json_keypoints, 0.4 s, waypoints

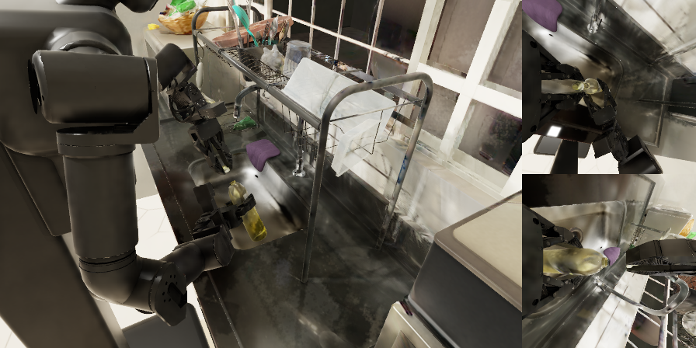R 325 77 54, 70 66 -28, 70 -55 45, 57. L 281 116 171, 27 -39 -88, -91 -40 -11, 25. Camera 16 -685 768, 35 72 -59, 90 -44 0
{"right": {"points": [241.6, -2.5, 87.4, 297.8, 98.3, 36.6, 352.3, 55.8, 71.6]}, "left": {"points": [248.9, 161.8, 276.7, 260.7, 106.6, 168.5, 301.7, 124.4, 173.2]}}

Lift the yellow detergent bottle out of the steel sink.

{"right": {"points": [241.6, -2.2, 87.4, 312.0, 87.4, 45.8, 338.1, 67.1, 62.7]}, "left": {"points": [258.2, 151.3, 255.8, 280.1, 101.0, 148.6, 298.4, 108.9, 150.5]}}
